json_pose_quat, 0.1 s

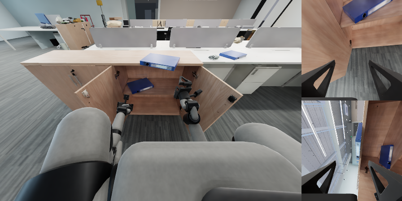R 524 -124 907, 97 9 21, 21 2 -98, 89. L 594 298 602, 75 17 -65, 0 -97 -25, 89. Base. Camera 63 59 1219, 70 0 -72, 0 -100 0
{"right": {"position": [0.524, -0.124, 0.907], "rotation": [0.574, -0.463, 0.425, -0.525], "gripper": 0.089}, "left": {"position": [0.594, 0.298, 0.602], "rotation": [0.114, -0.906, 0.051, -0.405], "gripper": 0.089}, "base": [0.000, 0.000, 0.000]}

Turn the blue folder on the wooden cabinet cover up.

{"left": {"rotation": [0.114, -0.905, 0.050, -0.406]}, "base": [0.009, 0.004, -0.001]}
